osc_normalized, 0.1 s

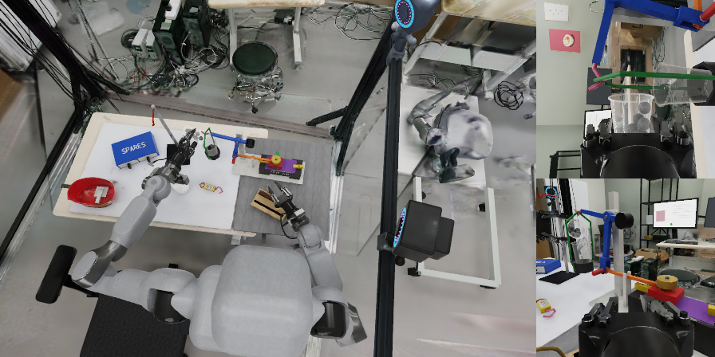R 477 -20 148, 77 60 -21, 61 -79 0, 34. L 642 338 239, 94 -30 -15, -16 -2 -99, 60. Camera 62 -32 1294, 36 2 -93, 10 -99 1

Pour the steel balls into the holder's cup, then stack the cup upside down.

[0.000, 0.000, 0.000, 0.000, 0.000, 0.000, 0.23, -0.003, -0.002, 0.008, 0.042, -0.016, 0.006, 0.56]
